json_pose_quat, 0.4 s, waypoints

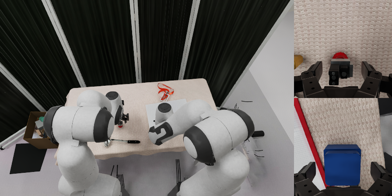R 356 -78 54, -1 -1 -100, -100 9 1, 85. L 440 201 49, 1 -1 -100, 11 -99 1, 62. Camera -105 11 1156, 56 0 -83, 0 -100 0
{"right": {"position": [0.356, -0.078, 0.054], "rotation": [0.005, 0.673, -0.740, -0.001], "gripper": 0.085}, "left": {"position": [0.440, 0.201, 0.049], "rotation": [0.003, 0.998, 0.056, 0.003], "gripper": 0.062}}

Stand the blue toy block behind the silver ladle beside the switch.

{"right": {"position": [0.358, -0.077, 0.031], "rotation": [0.001, 0.675, -0.738, 0.001]}, "left": {"position": [0.427, 0.215, 0.102], "rotation": [0.002, 0.998, 0.056, -0.003]}}
